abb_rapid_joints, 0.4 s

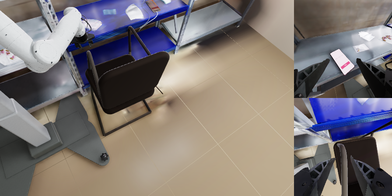R joints -131 -66 139 -97 -12 56 52, 115 -567 68, 18 -14 -97, -24 -97 9, 49. L joints 121 -85 -143 -101 7 8 -73, 249 404 135, 75 -30 -59, -36 -93 2, 82. Camera -789 -359 950, 38 -34 -86, -54 -83 9
T_ROB_R: MoveAbsJ [-131.2,-66.4,138.9,-97.5,-11.8,56.1,51.7], vmax, fine, tool0;
T_ROB_R: g_MoveTo 49.0;
T_ROB_L: MoveAbsJ [120.6,-85.2,-143.4,-101.2,6.6,8.5,-73.1], vmax, fine, tool0;
T_ROB_L: g_MoveTo 82.2;

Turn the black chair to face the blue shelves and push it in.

T_ROB_R: MoveAbsJ [-137.9,-71.3,146.6,-105.8,-9.0,53.1,54.7], vmax, fine, tool0;
T_ROB_R: g_MoveTo 49.2;
